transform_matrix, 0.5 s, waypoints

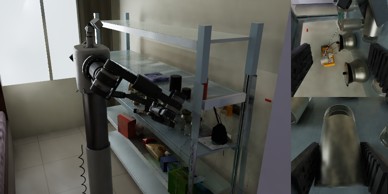R 553 -89 29, 74 36 -57, 44 -90 0, 40. L 521 8 124, 60 -77 -21, -8 20 -98, 58. Camera -287 -1655 904, 35 87 -34, 93 -37 0
right matrix: 0.511 0.442 0.737 0.553 0.255 -0.897 0.361 -0.089 0.821 0.004 -0.571 0.029; gripper: 0.040
left matrix: -0.796 -0.081 0.600 0.521 -0.603 0.197 -0.773 0.008 -0.056 -0.977 -0.206 0.124; gripper: 0.058

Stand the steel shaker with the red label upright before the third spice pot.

right matrix: 0.512 0.437 0.740 0.541 0.249 -0.900 0.359 -0.079 0.822 0.000 -0.569 0.056; gripper: 0.027
left matrix: -0.796 -0.090 0.598 0.520 -0.602 0.204 -0.772 0.007 -0.053 -0.975 -0.216 0.108
